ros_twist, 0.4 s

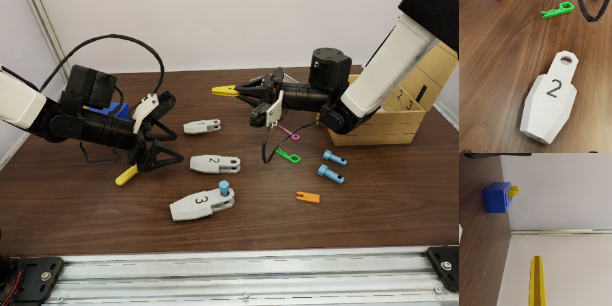R 355 -10 132, 25 97 0, 0 0 100, 10. L 251 136 66, 24 -81 -54, -96 -29 0, 71. Camera -215 10 454, 75 1 -66, -1 -100 -3

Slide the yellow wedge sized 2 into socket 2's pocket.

right_twist: {linear: {x: 0.000, y: 0.000, z: 0.000}, angular: {x: 0.00, y: 0.00, z: 0.00}}
right_gripper: {position: 0.000}
left_twist: {linear: {x: 0.001, y: -0.107, z: -0.062}, angular: {x: 0.01, y: -0.02, z: -0.75}}
left_gripper: {position: 0.071}
